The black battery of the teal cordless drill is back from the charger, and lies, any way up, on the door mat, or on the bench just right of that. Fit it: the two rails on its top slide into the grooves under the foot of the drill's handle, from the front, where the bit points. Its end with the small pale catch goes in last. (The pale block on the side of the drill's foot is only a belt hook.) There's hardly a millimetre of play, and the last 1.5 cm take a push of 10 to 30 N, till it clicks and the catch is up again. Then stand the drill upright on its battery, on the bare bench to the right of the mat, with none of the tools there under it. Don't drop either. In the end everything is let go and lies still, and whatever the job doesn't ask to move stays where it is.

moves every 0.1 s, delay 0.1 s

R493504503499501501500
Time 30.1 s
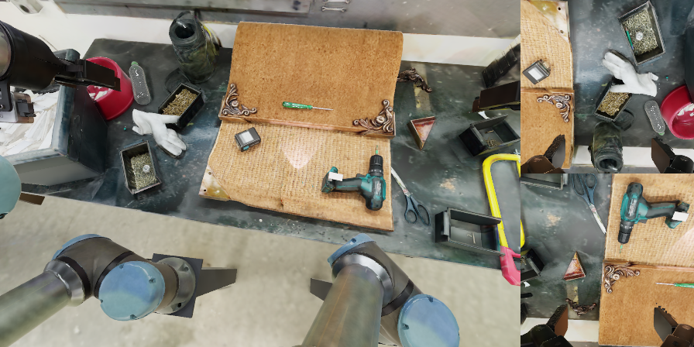C567 R601587317506588547401501511088 L416583337504586550401499510087

R486509505498503502500
R469520512496507504500
R458528517495509506500
R444536523494511507500
R441539524493512508500
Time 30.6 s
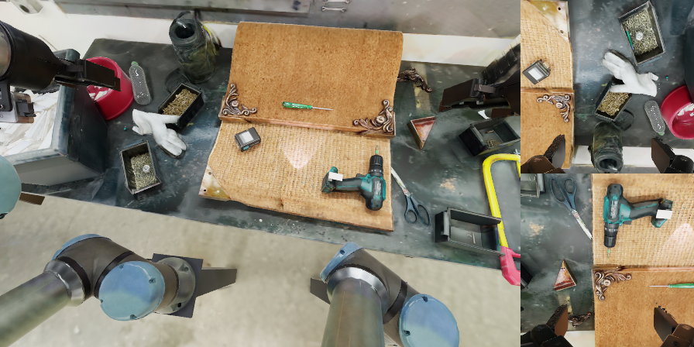C567 R589594322505591542402497519088 L416583337504586550401499510087

R437540525492514507500
R438540525492514507500
R438540525492514507500
R439540525493514507500
R438540525492514506500
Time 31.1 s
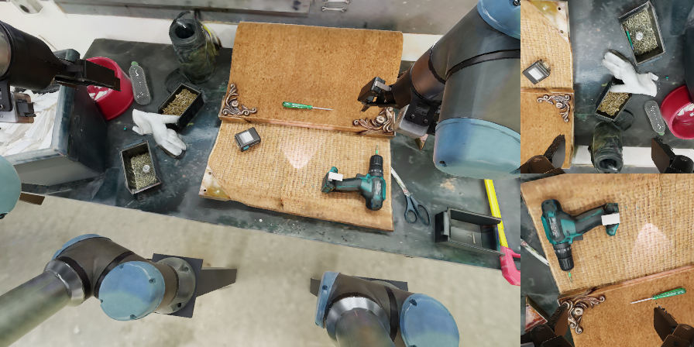C567 R561612333502595530409489540088 L416583337504586550401499510087

R438539525492514505500
R438539525492514505495
R438539525493514505495
R438539525492514505494
R438539525492514504500
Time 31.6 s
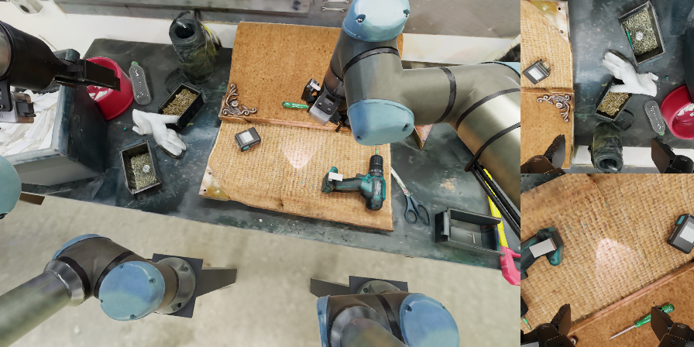C567 R533630344499598518422488561083 L416583337504586550401499510087

R437539526491515504500
R437540525492515504500
R438540525491515503500
R438540524492514503500
R441537524492513502500
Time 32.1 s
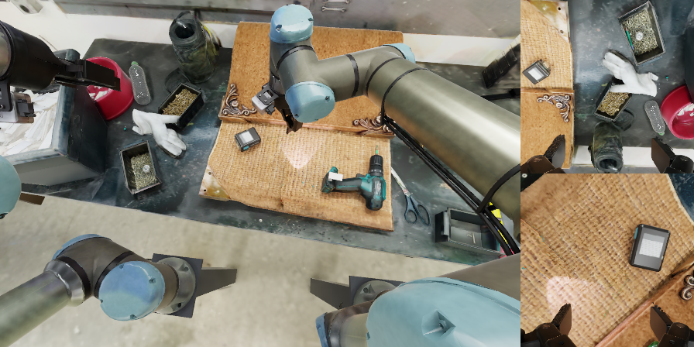C567 R505648356496600505439493579082 L416583337504586550401499510087

R445535522492513502500
R460526516494509501500
R472518511496506501500
R488508504498502500500
R494504502
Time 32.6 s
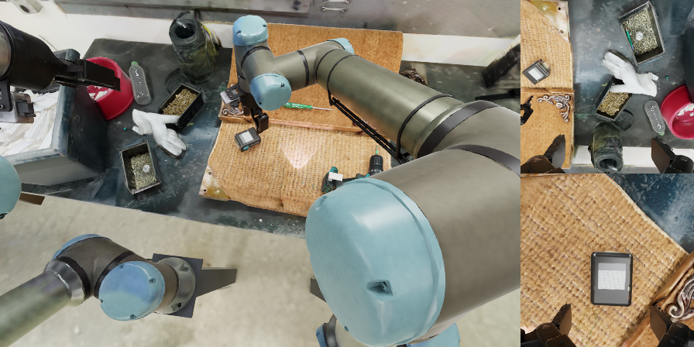C567 R486660364493600497451499587082 L416584337504586550401499510087

hold
hold
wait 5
R500507500
R499515500
R499532499501501500500
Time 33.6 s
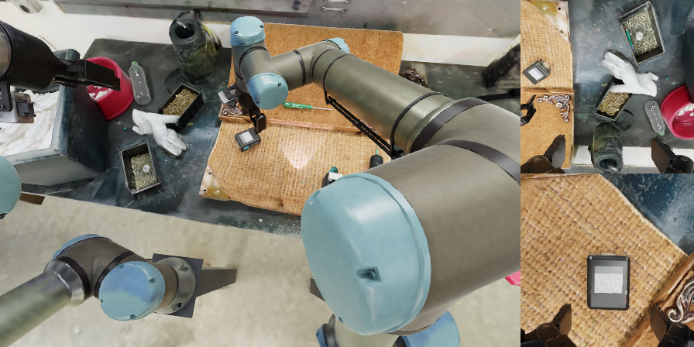C567 R485662364494600496452500588082 L416584337504586550401499510087

R498544499
R498546498
R498540499
R499526498
R500516499
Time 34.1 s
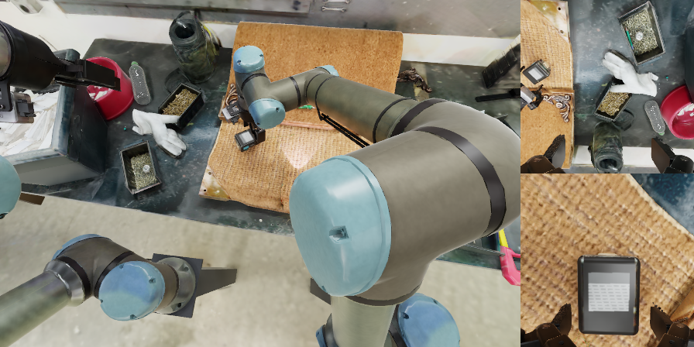C567 R484679364494600497452499588082 L416584337504586550401499510087

R500506499500500500460
R500503499500500500460
R500501499500500500460
R500501499500500500460
R500501499500500500460
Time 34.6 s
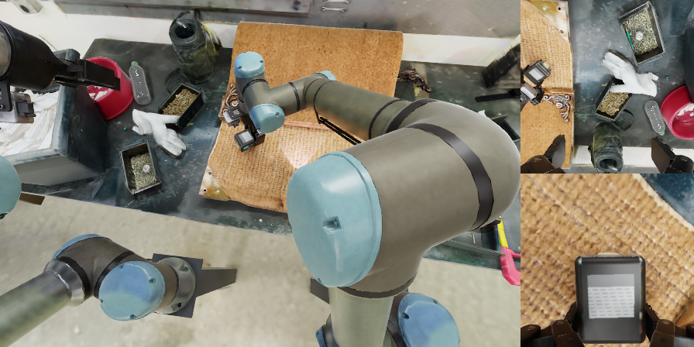C567 R484682364493600498452499588065 L416584337504586550401499510087

R500501499500500500460
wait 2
R500494499 L507505502497496498500
R500488499 L514510503493492495500
R508477496502505502490 L533522508485481490500
R516470495505509506490 L546530510479473487500
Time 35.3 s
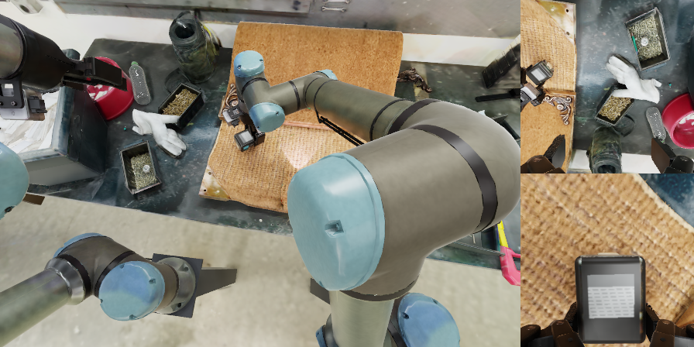C567 R484680363494600497453499588065 L419586338504589546400503503087

R536472486511519514490 L559539513474465486493
R550478481515526520490 L562542514472462487493
R564486474516533527490 L565543515471459491491
R568488474516534531490 L565543515470459494500
R566490474513531532490 L565542514469459499494
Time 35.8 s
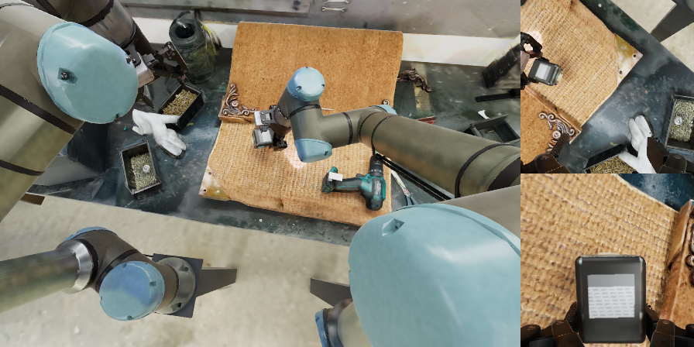C567 R504670355470593522490474596065 L446604344507599509417510445079

R561490476512528531490 L564543514469459501500
R542492484507519523490 L565542514469459506494
R528495489505513515490 L565543515470460509500
R511496497502505506490 L565542515469462514494
R506499498501502502490 L565542515469463516500
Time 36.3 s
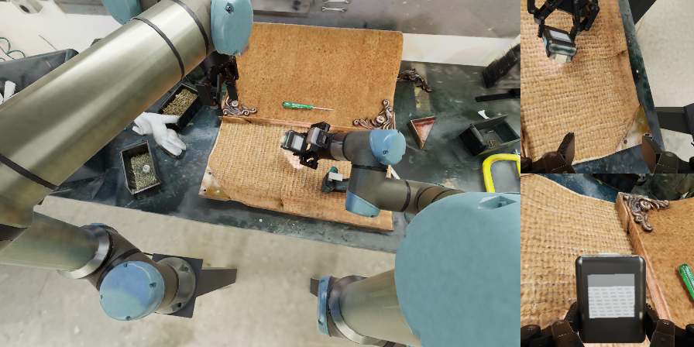C567 R524667347451573548534466588065 L475623350509593465468470410071

L565542515469464521494
L565542515469466523500
R500498501 L561540514471470525494
R500498501 L557537513472474524500
L542527509480482519500
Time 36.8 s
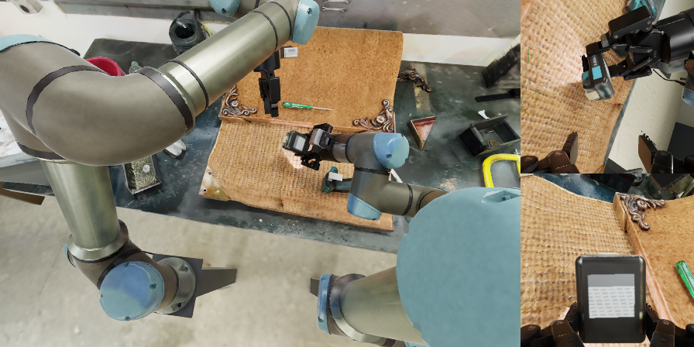C567 R525667347450572548535466587065 L504641357509570429530431435063

L530519507486488514500
L513509503494495506500
L506505502497498503500
hold
hold
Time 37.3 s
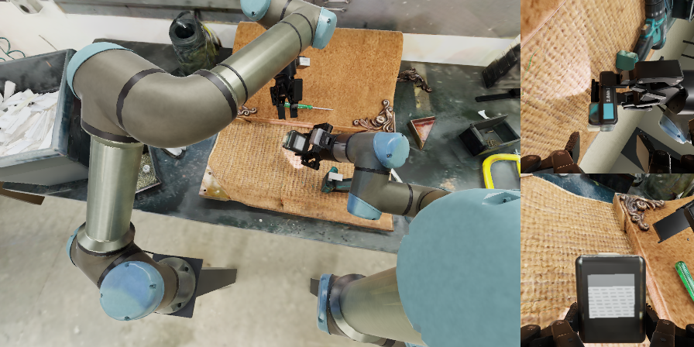C567 R525667347451572548535466587065 L514648359509559420550428452061

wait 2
L500504495
L501508490
L503517479501499499500
L504521473501498499500
L504523471
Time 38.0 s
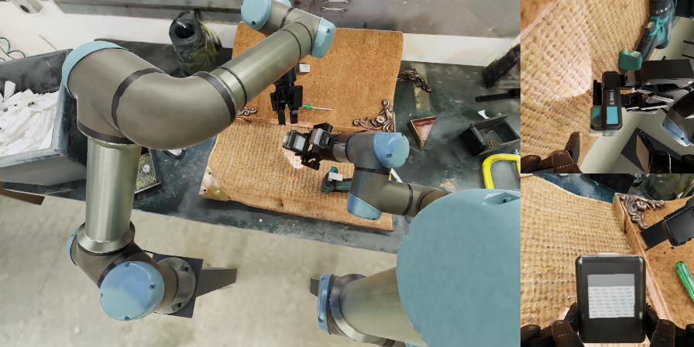C567 R525667347451572548535466587065 L514652354510559420550428452061

L504519474501498499500
L503512482
L502507488
L501502496500500500460
L501500498500500500460
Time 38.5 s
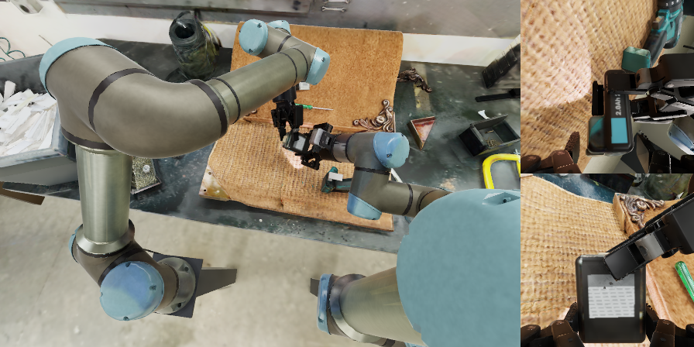C567 R525667347451572548535466587065 L515659345512560421550428453061

L500498500500500500460
L501498500500500500460
L500499500500501500461
L500499500500500500461
R500500500500500500519 L500500500500500500461
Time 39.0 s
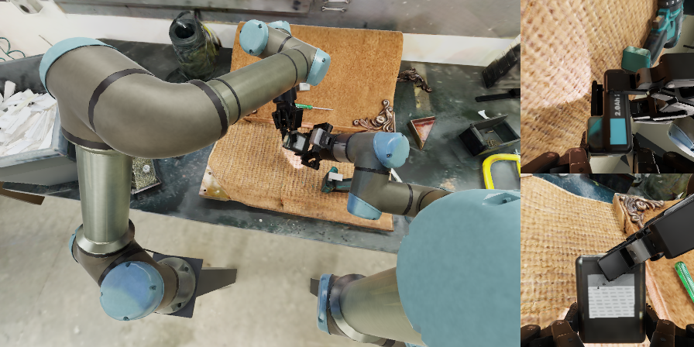C567 R525667347451572548535466587065 L515659345512560421550428453038

R500501499500500500519
R503496497500500501519
R506492494500500501514
R515481487
R520474481499500499500
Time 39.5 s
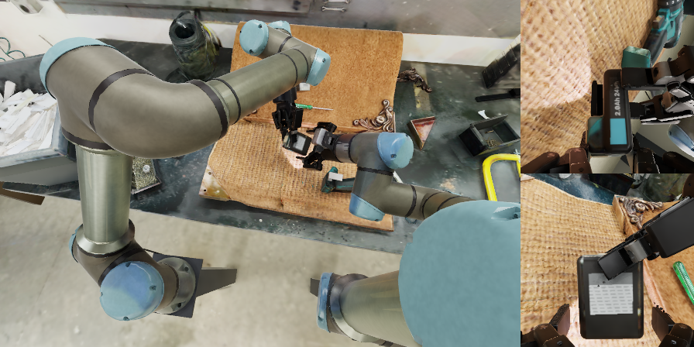C567 R527665346450572548535466587084 L515659345512560421551428453038

R532474473496498497500
R539479470494495496500
R550492466489491493500
R555500465486489492500
R560508462482487490495
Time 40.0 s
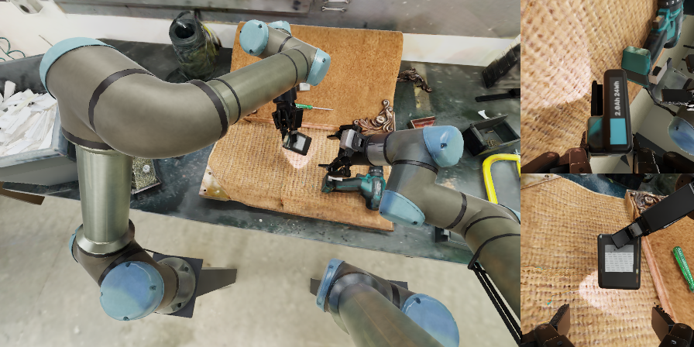C567 R543657333451579537527473593084 L515659345512560421551428453038

R561510462482487490495
R556510465483487491493
R552510467485488492500
R537507476489492495500
R527505483492494496500
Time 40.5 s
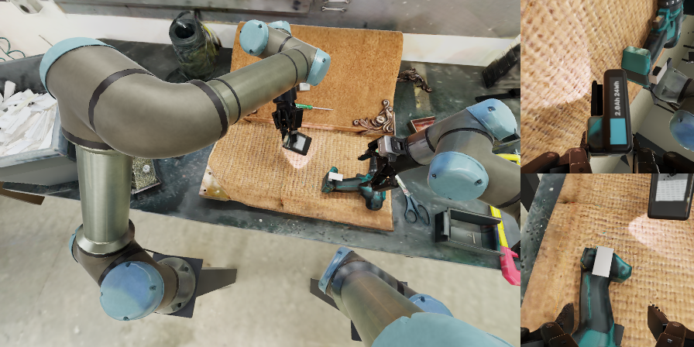C567 R568661317459591506505496600077 L515659345512560421551428453038

R511502493496498498500
R505501497
R500500500
hold
hold
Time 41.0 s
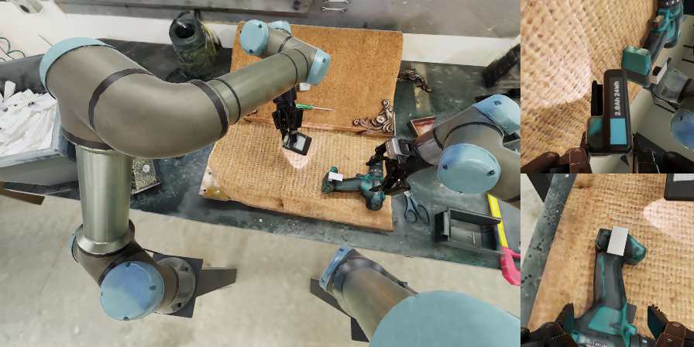C567 R573662314462592500502501600077 L515659345512560421551428453038

R497507500
R494515500
R488531499
R483541499
R482543499
R484537499
